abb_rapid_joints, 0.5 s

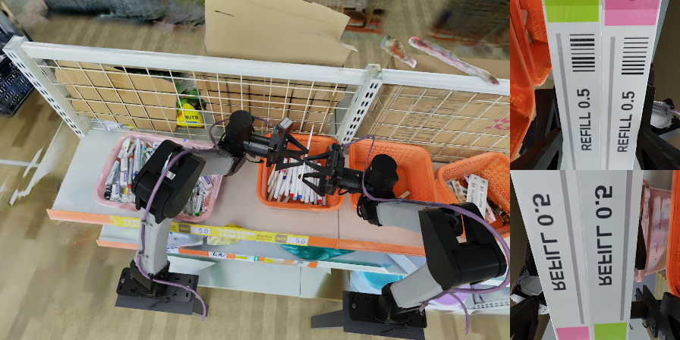R joints 17 97 33 60 -64 90, 304 -61 202, 16 99 -2, -4 -2 -100, 81. L joints -27 119 66 53 73 -90, 340 -48 207, -18 -98 0, 2 -1 100, 51. Camera -85 47 909, 47 3 -88, 10 -99 2
T_ROB_R: MoveAbsJ [16.6,96.7,33.5,60.2,-64.1,89.7], vmax, fine, tool0;
T_ROB_R: g_MoveTo 81.1;
T_ROB_L: MoveAbsJ [-27.5,119.2,65.8,52.7,72.7,-90.3], vmax, fine, tool0;
T_ROB_L: g_MoveTo 50.9;

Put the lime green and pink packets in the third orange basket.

T_ROB_R: MoveAbsJ [17.2,96.5,33.3,61.9,-62.5,89.8], vmax, fine, tool0;
T_ROB_R: g_MoveTo 81.8;
T_ROB_L: MoveAbsJ [-27.5,119.2,65.8,52.6,72.7,-90.3], vmax, fine, tool0;
T_ROB_L: g_MoveTo 45.4;
